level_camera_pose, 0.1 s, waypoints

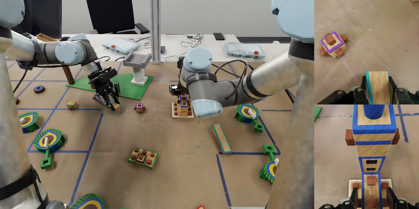R 116 495 610, 2 85 52, 100 1 -4, 46. L -194 542 595, 40 87 -30, -59 -1 -81, 32. Camera 587, 0 67 75, 100 1 0
R529624403502585552600501496046 L452635399540587470441499419032

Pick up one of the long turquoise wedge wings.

R529624403502585553600500497046 L452634399540587470440499420000
